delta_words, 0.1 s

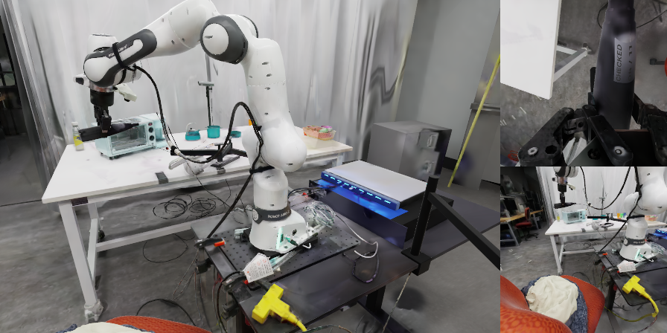R -555 260 1039, -24 96 15, 59 27 -76, 46. Camera 592, 0 36 93, 100 0 0

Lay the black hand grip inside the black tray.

R right 10 down 4 away 99 tipaway 2 tipleft 1 close 39
